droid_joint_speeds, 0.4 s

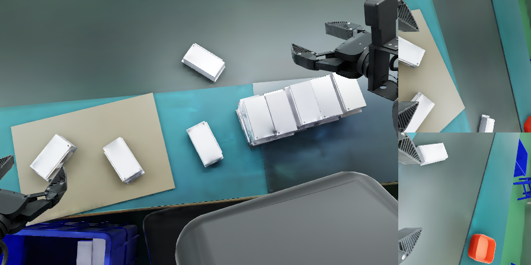R joints 8 -18 -15 -146 -4 84 37, 431 -255 193, 68 34 -65, 37 -92 -10, 92. L joints 54 26 45 -154 25 54 -33, 282 347 185, 67 -26 -70, -41 -91 -5, 100. Camera 148 47 867, 18 -4 -98, -21 -98 0

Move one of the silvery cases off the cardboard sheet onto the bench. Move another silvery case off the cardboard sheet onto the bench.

[0.08, 0.05, 0.19, -0.20, -0.24, 0.21, -0.28, 0.21, -0.07, 0.38, -0.13, 0.23, -0.06, 0.05, -0.07, 0.14]
